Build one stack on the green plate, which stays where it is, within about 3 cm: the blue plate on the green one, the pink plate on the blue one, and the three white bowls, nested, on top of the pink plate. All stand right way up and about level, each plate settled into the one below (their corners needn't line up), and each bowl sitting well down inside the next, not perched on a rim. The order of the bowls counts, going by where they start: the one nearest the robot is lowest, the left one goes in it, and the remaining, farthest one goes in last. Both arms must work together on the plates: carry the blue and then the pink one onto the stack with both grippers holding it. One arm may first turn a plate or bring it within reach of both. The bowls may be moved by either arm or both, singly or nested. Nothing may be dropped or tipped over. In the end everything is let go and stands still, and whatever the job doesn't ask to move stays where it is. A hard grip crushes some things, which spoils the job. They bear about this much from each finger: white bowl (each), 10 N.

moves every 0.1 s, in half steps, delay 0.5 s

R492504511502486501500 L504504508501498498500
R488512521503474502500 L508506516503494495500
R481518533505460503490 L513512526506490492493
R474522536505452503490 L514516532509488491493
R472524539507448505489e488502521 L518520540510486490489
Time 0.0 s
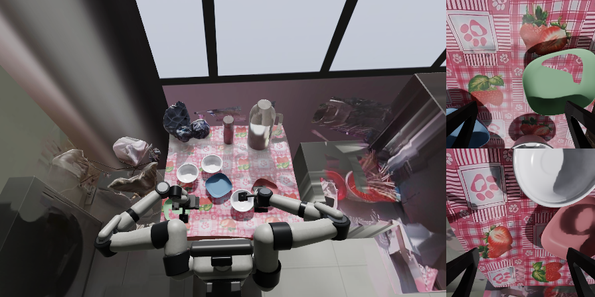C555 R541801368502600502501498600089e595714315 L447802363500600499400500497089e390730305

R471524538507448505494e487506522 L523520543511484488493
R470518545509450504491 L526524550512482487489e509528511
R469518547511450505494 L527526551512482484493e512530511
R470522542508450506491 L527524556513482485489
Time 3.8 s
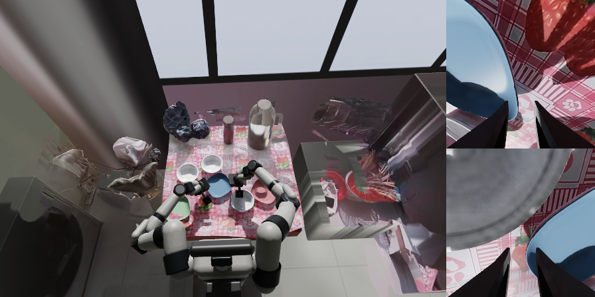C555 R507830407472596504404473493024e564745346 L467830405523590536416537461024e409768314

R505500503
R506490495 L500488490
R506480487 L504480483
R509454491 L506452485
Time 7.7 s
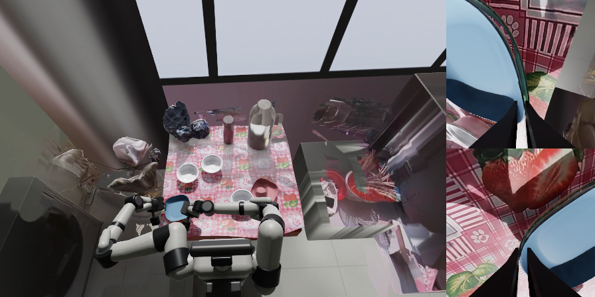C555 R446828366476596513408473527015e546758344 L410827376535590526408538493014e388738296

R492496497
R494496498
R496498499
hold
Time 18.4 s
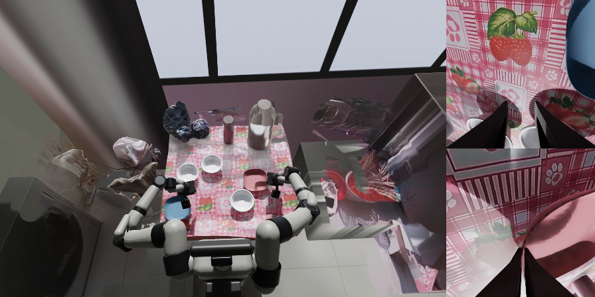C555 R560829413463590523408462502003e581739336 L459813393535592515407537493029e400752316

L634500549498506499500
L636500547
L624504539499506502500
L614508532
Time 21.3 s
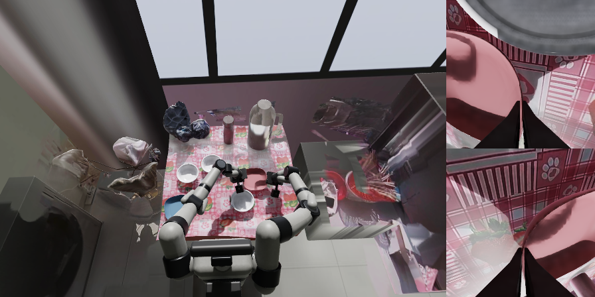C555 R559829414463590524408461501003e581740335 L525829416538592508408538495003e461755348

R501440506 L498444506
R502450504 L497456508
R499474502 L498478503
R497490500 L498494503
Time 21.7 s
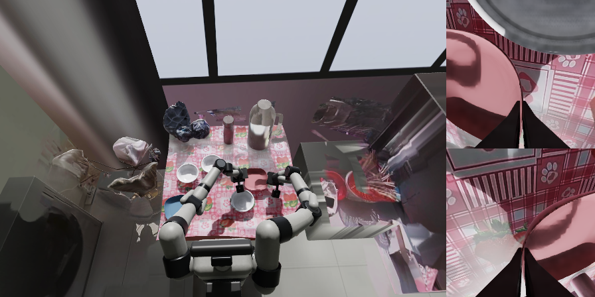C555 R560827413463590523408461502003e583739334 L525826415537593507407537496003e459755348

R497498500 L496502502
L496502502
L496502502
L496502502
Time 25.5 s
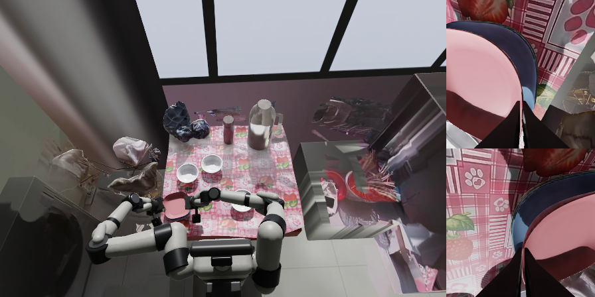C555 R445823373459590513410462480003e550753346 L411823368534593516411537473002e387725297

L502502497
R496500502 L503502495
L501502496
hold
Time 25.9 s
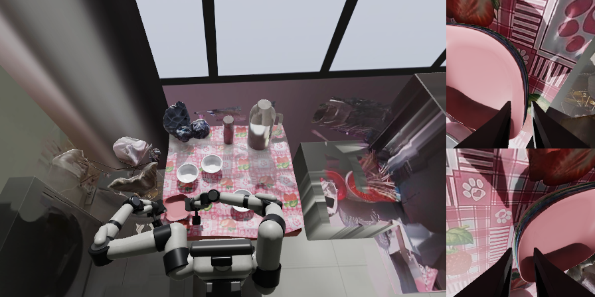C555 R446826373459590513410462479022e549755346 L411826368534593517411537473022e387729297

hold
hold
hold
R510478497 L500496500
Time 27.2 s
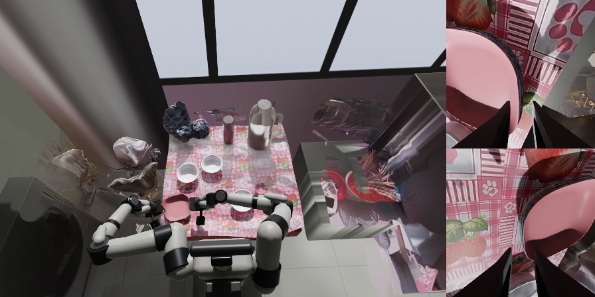C555 R455816371455588516411457485022e562750342 L409824367534593516411537473022e387725297

R640502497499530504500 L475464497502500501505
R642502498499530504500 L477468498502500501505
R639504494498530506505 L479472495500498500505
R638502495498530506505 L476476493
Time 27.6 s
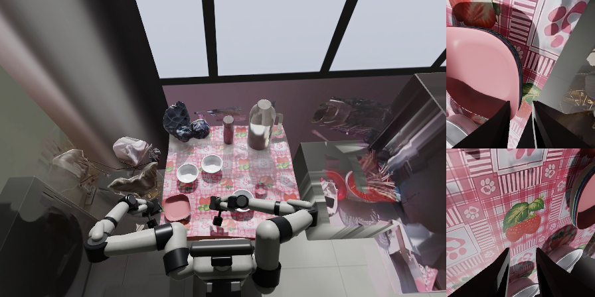C555 R485815372455585527412452506026e584739329 L406817365534593515411538473022e388716298

R629510494499526504500 L480478493
R621516495499524504500 L482482494
R595524494497516500500 L486486495
R571522494498510499500 L488490496
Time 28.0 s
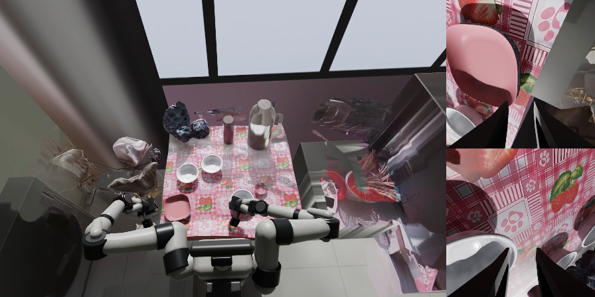C555 R511815373457583536418447522028e595727316 L403810364535592516412538473027e389710298

R531510495 L492494497
R509504494 L494496498
R502500497 L497498498
R502500497 L497498498
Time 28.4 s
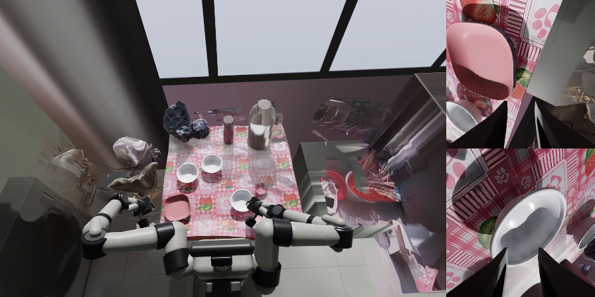C555 R531817373459581542424444534031e598719307 L400807363535592516412539473028e390706298

R502500497 L497498498
hold
hold
hold
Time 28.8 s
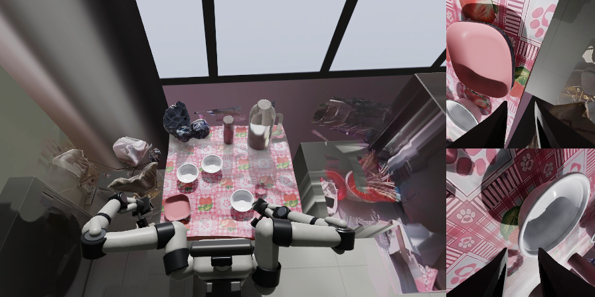C555 R537819372460581543425444536031e599718306 L399806363535592516412538473028e390705298

hold
R493512507
R485526514
R478536521500500500496
R473538525
R477532523502500501495
R482526519
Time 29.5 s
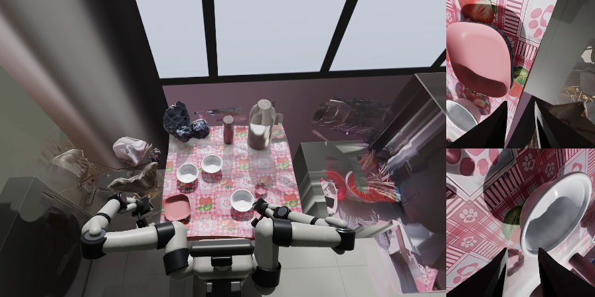C555 R538819372461581543425444536031e599719306 L399806363535592516412538473028e390705298

R489514512501498498481
R496504509501500498483
R497498508503500500494
R497498508
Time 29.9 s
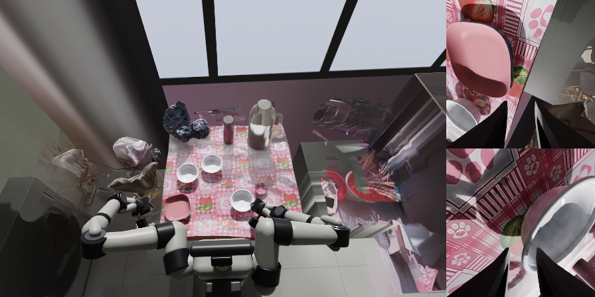C555 R534827375460581542426444537026e598725310 L399806363535592516412538473028e390705298

R497498508
R498498506
R495482507
R493468503
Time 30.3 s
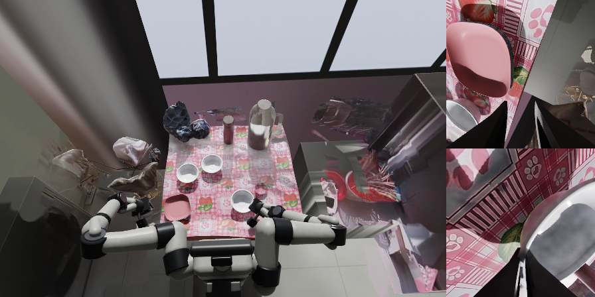C555 R533829376460582542426445537004e597728311 L399806363535592516412538473028e390705298

R490460500
R500462503
R504480498
R503494495
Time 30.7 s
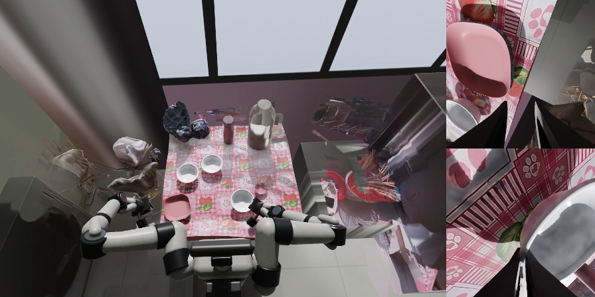C555 R532828376460581542425444537004e597727311 L399806363535592516412538473028e390705298

R505500493
R503500495
R502500497
R502500497
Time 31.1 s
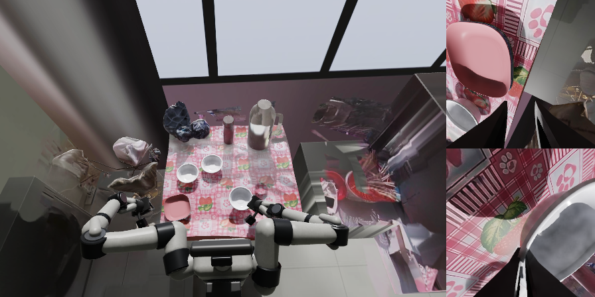C555 R530821377460581543426444536004e598725310 L399806363535592516412538473028e390705298

hold
hold
hold
hold
R473492496
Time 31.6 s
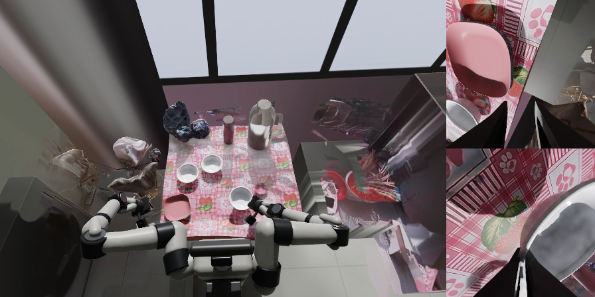C555 R531821377460581543425444536004e598724310 L399806363535592516412538473028e390705298

R446486493498500499500
R403476492497498500500
R373468493497498500500
R355468490
R354472492499496502500
R353480489497498500500
R349484488497498500500
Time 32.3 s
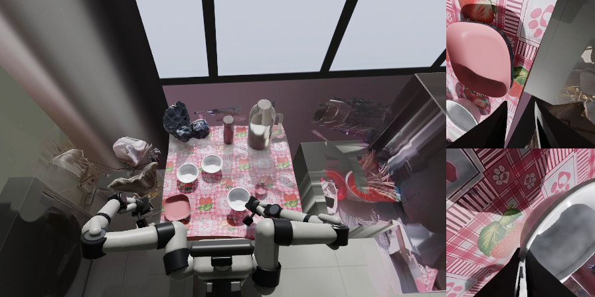C555 R525820375462583542425446538004e597725311 L399806363535592516412538473028e390705298

R346488486e412572575
R348496485498496503500e397568572
R350494486497496500500
R347484494
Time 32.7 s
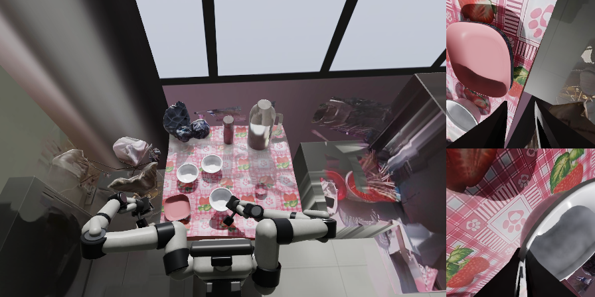C555 R496815373464585539424449540004e589738322 L399806363535592516412538473028e390705298

R347488487498498503500
R349496481
R390520485498498503500
R426544487
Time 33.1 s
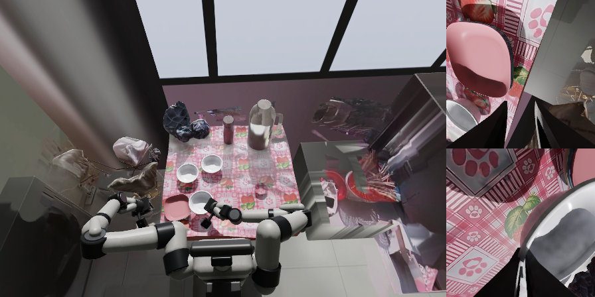C555 R469815370465587536422452541004e570751335 L399806363535592516412538473028e390705298

R470554494
R486542495
R488512499500500503512
R488500499500500503512
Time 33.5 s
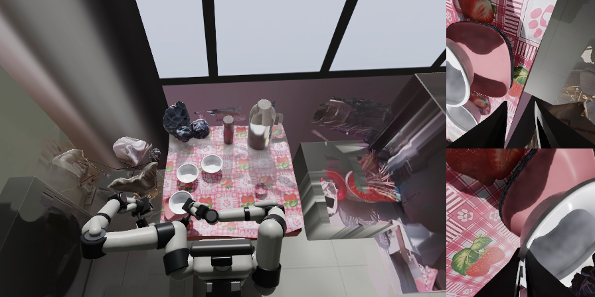C555 R445815369465587535422453542004e551760341 L399806363535592516412538473028e390705298

R490496500502500501507
R493496500
R493496500
R496498499
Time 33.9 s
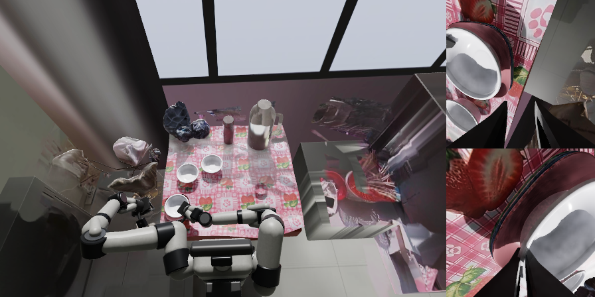C555 R440825368466588533422453543009e544765340 L399806363535592516412538473028e390705298

R496498499
hold
hold
hold
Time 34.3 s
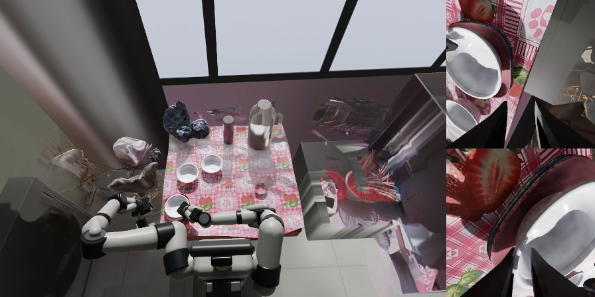C555 R439824368465587534422453542015e543765340 L399806363535592516412538473028e390705298

hold
hold
R509478491
R517454483
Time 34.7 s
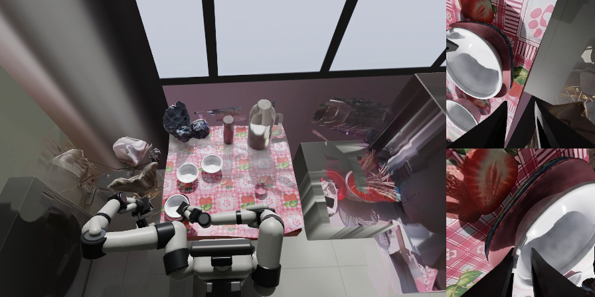C555 R438824367465587534423453542015e543765340 L399806363535592516412538473028e390705298

R528440523503498502500
R540444578506500502500
R549470624507504500508
R542488633509502501508
R540504634509500501509
R540504637508500503505
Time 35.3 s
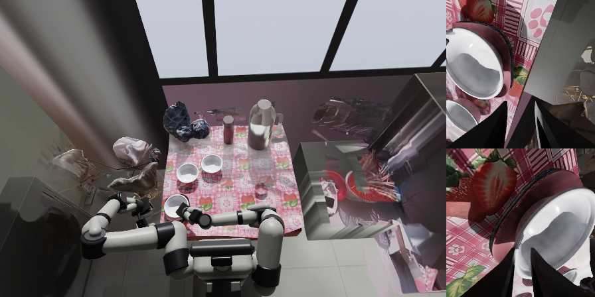C555 R439818364463587533423452541015e545764340 L399806363535592516412538473028e390705298

R537514627508500503507
R533526619508502503505
R515526579
R502516548e475492511
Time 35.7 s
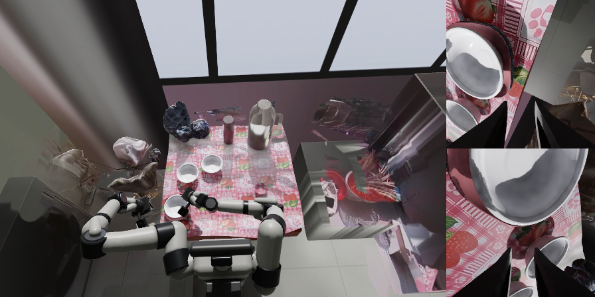C555 R447812391462584538424448539025e550758344 L399806363535592516412538473028e390705298

R490502520
R494494508
R493490503
R494490501
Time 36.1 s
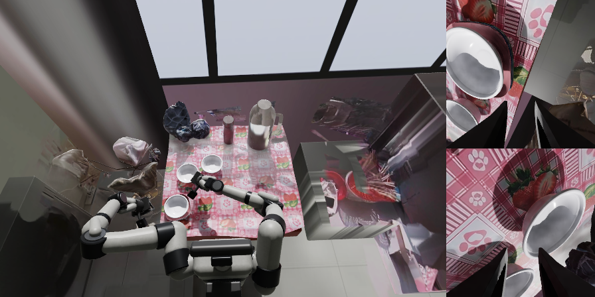C555 R456819415463583543425446539031e549756346 L399806363535592516412538473028e390705298

R494490501
R496492502
R496492502
R497496500
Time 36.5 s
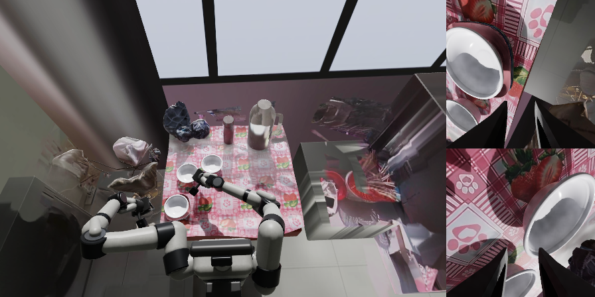C555 R455820417462582543425446538031e546756347 L399806363535592516412538473028e390705298

hold
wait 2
R493510507
R488524513
R483536520500500500495
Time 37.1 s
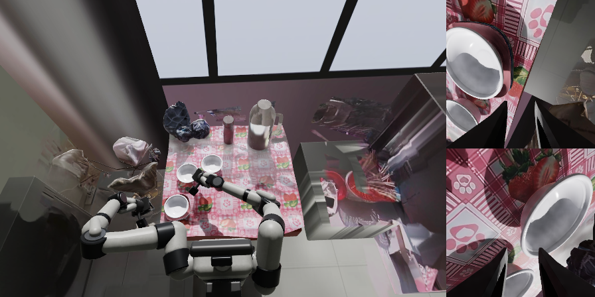C555 R455819417461582542425445537031e545755347 L399806363535592516412538473028e390705298

R482546522500500500495
R482540514500500500495
R484528508
R490512503500500500482
R499506502500500500483
R504506501498500499494
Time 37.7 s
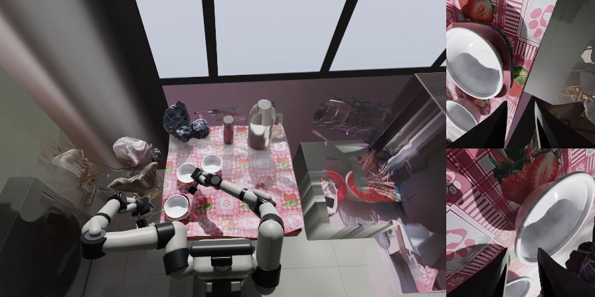C555 R452823421461581543425445536028e540756348 L399806363535592516412538473028e390705298

R504506501
R504506501
R506506499
R504490498
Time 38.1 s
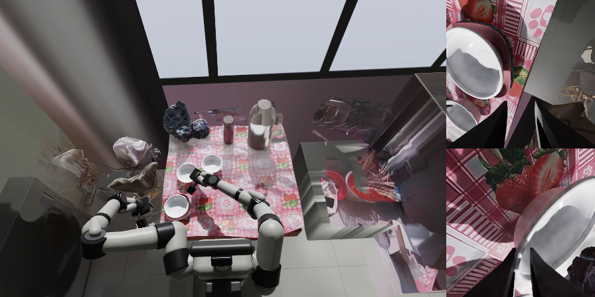C555 R449827422460581543425444536004e534757348 L399806363535592516412538473028e390705298

R502474497
R502454497
R510444497
R510448500
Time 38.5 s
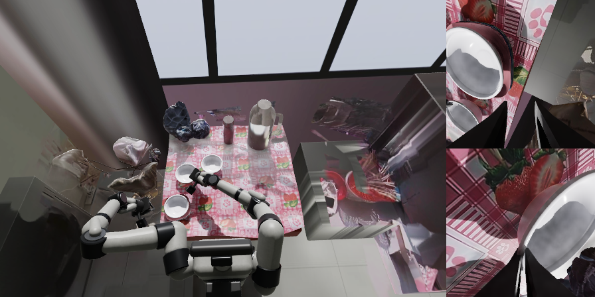C555 R449827422460581542425444536004e534757348 L399806363535592516412538473028e390705298

R510460500
R511484498
R510498500
R509504501
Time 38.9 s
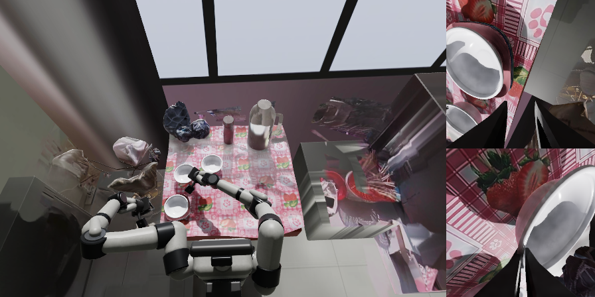C555 R448819421459581542426444536004e537756348 L399806363535592516412538473028e390705298

R507504500
R506504499
R504504501
hold
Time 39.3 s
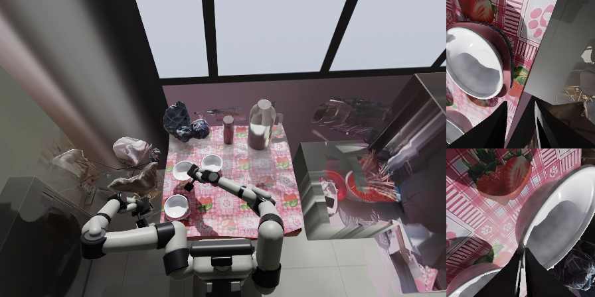C555 R448813421459581542426444536004e540753349 L399806363535592516412538473028e390705298

hold
hold
R499492484
R495484469
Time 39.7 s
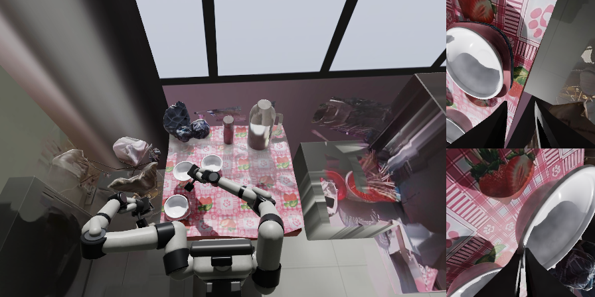C555 R449814421460581542425444536004e541753349 L399806363535592516412538473028e390705298

R486470436500500503500
R485460418
R481470393
R481480388500500503500
R478494379
R479500382
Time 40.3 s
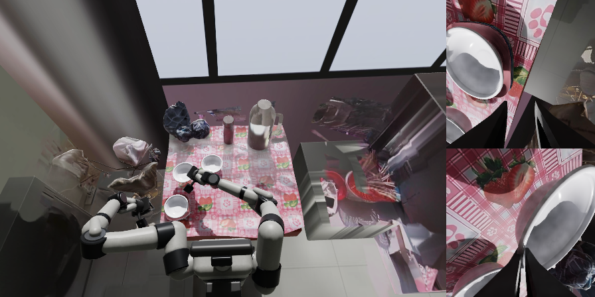C555 R448811414460581543426444537004e544753348 L399806363535592516412538473028e390705298

R479512382500500503500
R475512387
R479532426e481522489
R479548463498498506500e482524487
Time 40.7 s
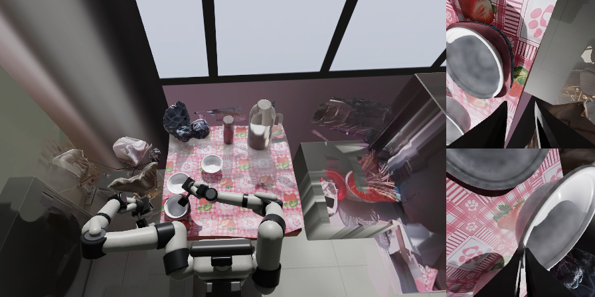C555 R443805391459580543426443536004e549755345 L399806363535592516412538473028e390705298

R491544499
R497538498
R491514496500498503512
R485500497500498503512
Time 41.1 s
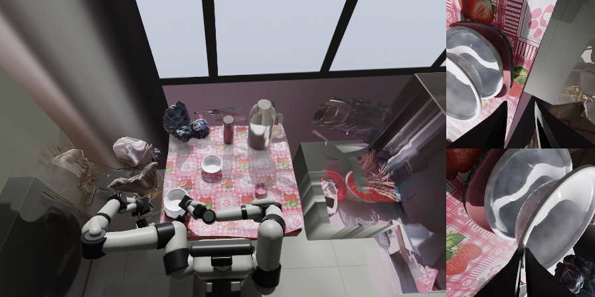C555 R441810371459581543426444536004e549758343 L399806363535592516412538473028e390705298

R483492496500498503506
R488494496
R491496499
R493496500
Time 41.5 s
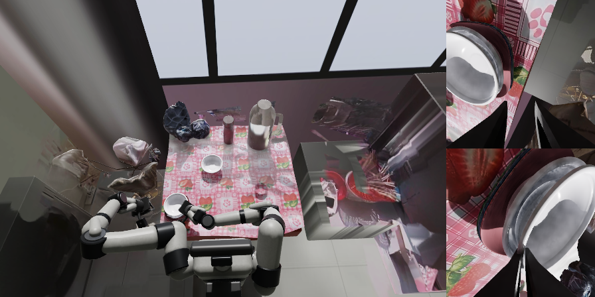C555 R441818370459580543427443538007e547762341 L399806363535592516412538473028e390705298

R493496500
R492496497
R493498495
R496498499
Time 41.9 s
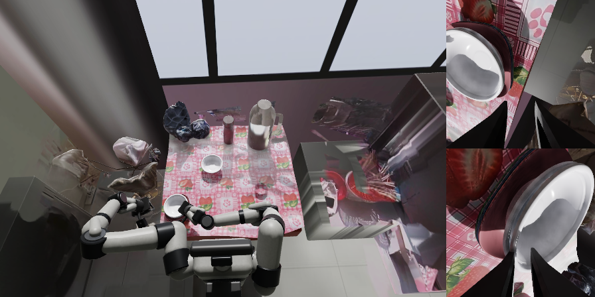C555 R440818369458580543427442537015e546762341 L399806363535592516412538473028e390705298

hold
hold
hold
R511478488
R523456477
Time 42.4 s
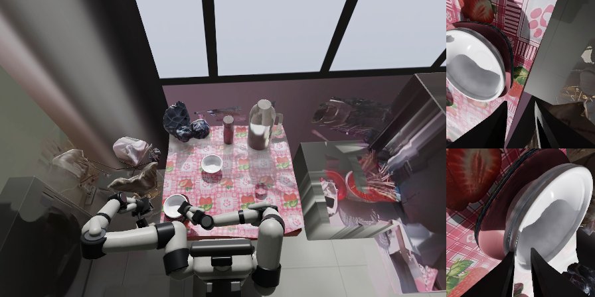C555 R439818369458580542427442537015e546762341 L399806363535592516412538473028e390705298

R553460523501512498500
R582484578501524496500
R597504616502534494507
R592510619501534496507
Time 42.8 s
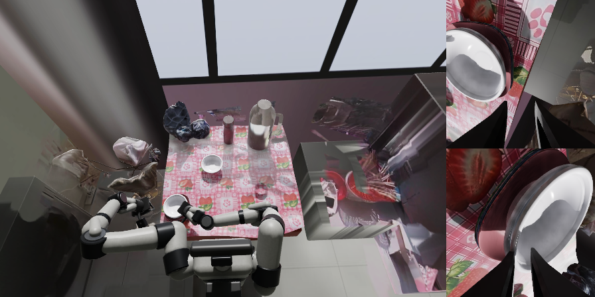C555 R439817367457580542428442537015e547761341 L399806363535592516412538473028e390705298

R586514618498534496507
R588514621500534497500
R585518615500532497505
R585520612498532496500
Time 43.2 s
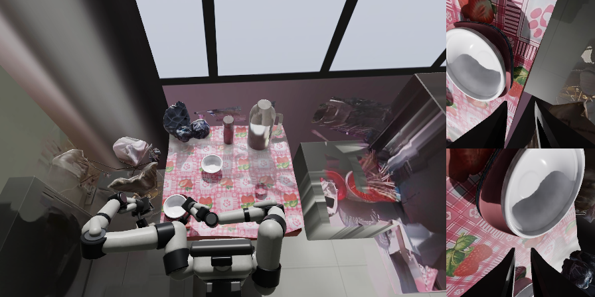C555 R448811375461580546431442543017e552758342 L399806363535592516412538473028e390705298

R581522607498528496506
R575524602498524499500
R548524574497516500500
R531522549498510499500e484498508
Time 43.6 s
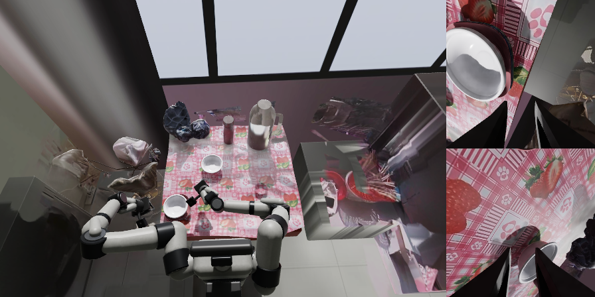C555 R466812403476580555444443560026e557757342 L399806363535592516412538473028e390705298

R508510520
R498500506
R496492502
R498494503
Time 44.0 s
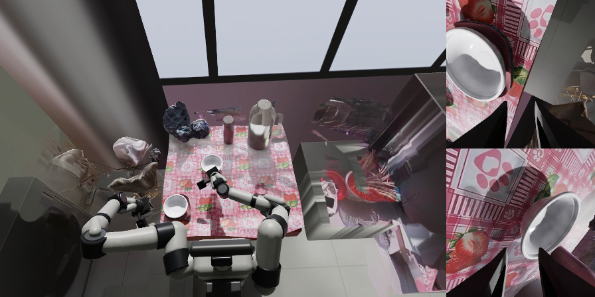C555 R483817424489581557455445570031e556757343 L399806363535592516412538473028e390705298

R498494503
R499494502
R499494502
R499496502
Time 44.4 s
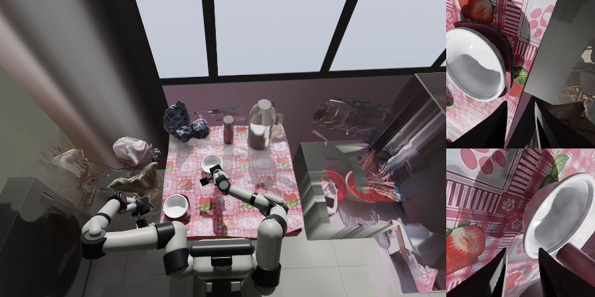C555 R484820426490582556456446571031e555757343 L399806363535592516412538473028e390705298

hold
hold
hold
R499512509
R497524518
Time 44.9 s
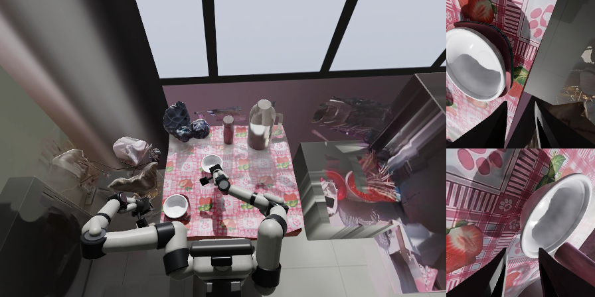C555 R484819426489582557456445571031e555757344 L399806363535592516412538473028e390705298

R494536525499502502495
R491542526499502502495
R490540517499500502495
R489528512
R495514507500500500482
R497506500500500500482
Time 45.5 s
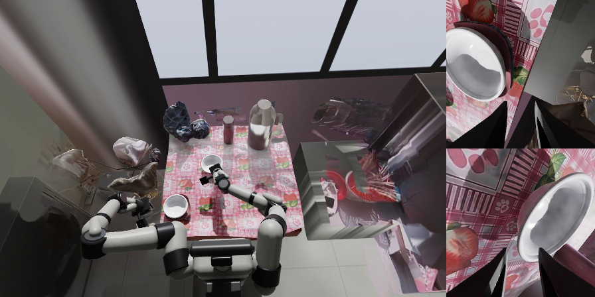C555 R484822430489581557456445571030e552758344 L399806363535592516412538473028e390705298

R498502499500500500494
hold
hold
hold
